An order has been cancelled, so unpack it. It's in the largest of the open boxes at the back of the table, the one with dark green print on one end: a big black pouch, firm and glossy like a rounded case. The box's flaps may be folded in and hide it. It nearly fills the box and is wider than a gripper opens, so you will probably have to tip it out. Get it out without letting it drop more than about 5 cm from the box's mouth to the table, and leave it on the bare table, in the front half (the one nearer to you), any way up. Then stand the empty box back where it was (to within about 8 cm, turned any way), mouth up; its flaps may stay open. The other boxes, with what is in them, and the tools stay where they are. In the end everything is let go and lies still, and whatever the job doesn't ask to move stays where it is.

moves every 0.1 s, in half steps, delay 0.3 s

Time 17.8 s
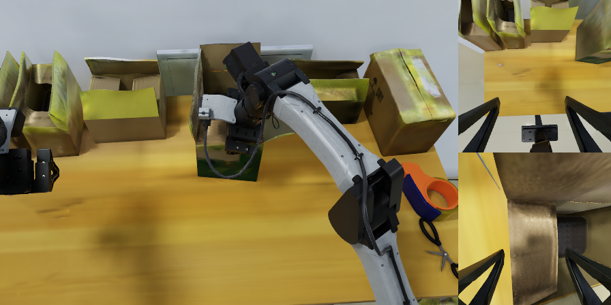C558 R500685374465592519505481598097 L414649328500590544600499503098

R495510471492500501500
R495470469
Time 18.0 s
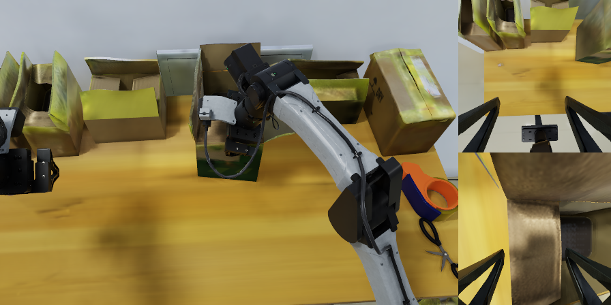C558 R500687373464592517505484599097 L414649328500590544600499503098

R493434467
R491422461
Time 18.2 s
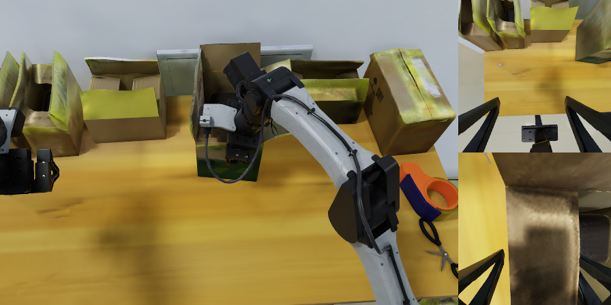C558 R500692372465593513504488599097 L414649328500590544600499503098

R486424457502500504500
R480424456508500505500
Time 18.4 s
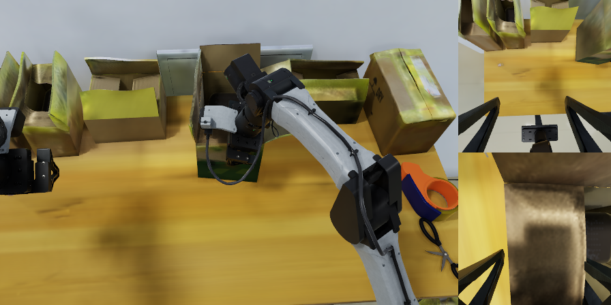C558 R501691371465593513505488599097 L414649328500590544600499503098

R480436454516502497495
R482452452521502490495
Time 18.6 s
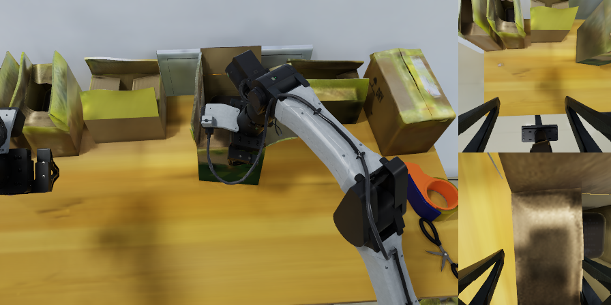C558 R502687368465593512505489599097 L414649328500590544600499503098

R487480469529508470481
R492500495538514455483
